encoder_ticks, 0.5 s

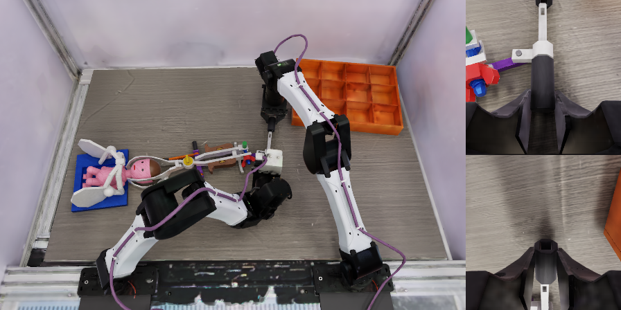R joints 20 150 142 -69 9 28, 497 -128 32, 26 -5 -96, -15 -99 1, 24. L joints -67 129 67 36 -55 -22, 321 -100 24, 95 -14 -27, -14 -99 -1, 24. Camera -162 -9 962, 49 1 -87, -1 -100 -2
2279,3758,3664,1269,2146,2365,24,1291,3520,2807,2454,1422,1795,24

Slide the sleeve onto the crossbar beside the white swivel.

2283,3745,3638,1282,2143,2364,19,1288,3521,2807,2457,1418,1796,20
